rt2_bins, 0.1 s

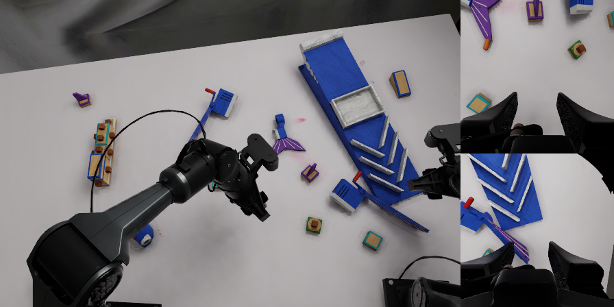R 203 -356 140, 16 -3 -99, -1 -100 3, 48. L 235 8 99, -2 -28 -96, -86 -49 17, 54. Camera -4 -1 843, 42 6 -91, -8 -99 -10

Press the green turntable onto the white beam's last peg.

0 128 128 128 128 128 128 133 126 120 126 128 125 114 119
